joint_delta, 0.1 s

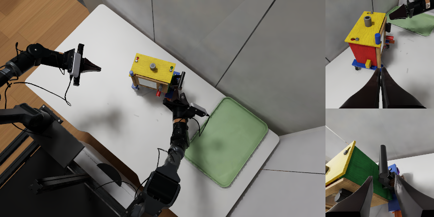R joints 12 113 -55 -39 -39 61, 470 -109 169, 74 59 -33, 31 -73 -60, 32. L joints 8 75 -46 -67 53 100, 315 191 276, 51 -67 -53, -80 -60 0, 2. Camera 204 -239 1191, 16 14 -98, 64 -77 0

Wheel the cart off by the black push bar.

R504511486502502501501
